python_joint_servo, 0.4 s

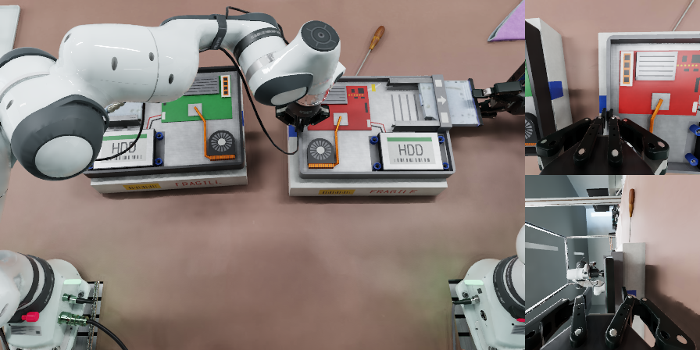R joints -28 46 -4 -112 63 77 -71, 459 -510 107, -1 100 -2, 0 -2 -100, 62. L joints -41 44 -22 -84 20 124 -69, 391 -71 100, 0 1 -100, 1 -100 -1, 8. Camera -95 19 1042, 35 0 -94, 0 -100 0
right.servo_j([-0.489, 0.807, -0.061, -1.958, 1.095, 1.348, -1.236])
right.gripper.move(0.062)
left.servo_j([-0.716, 0.775, -0.383, -1.466, 0.356, 2.161, -1.204])
left.gripper.move(0.008)

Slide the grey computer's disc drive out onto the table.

right.servo_j([-0.493, 0.815, -0.057, -1.961, 1.092, 1.345, -1.247])
left.gripper.move(0.000)
